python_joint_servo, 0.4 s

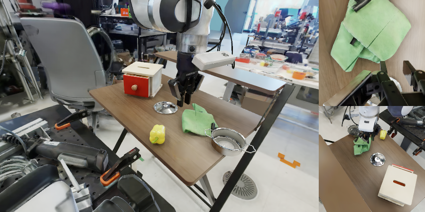R joints -1 32 -6 -114 5 147 -94, 601 -77 82, 0 0 -100, -99 11 0, 32. Camera 184 -369 355, 62 60 -51, 72 -70 4
arm.servo_j([-0.020, 0.566, -0.109, -1.992, 0.085, 2.558, -1.644])
arm.gripper.move(0.032)

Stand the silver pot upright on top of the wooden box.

arm.servo_j([-0.225, 0.521, -0.128, -2.010, 0.099, 2.532, -1.871])
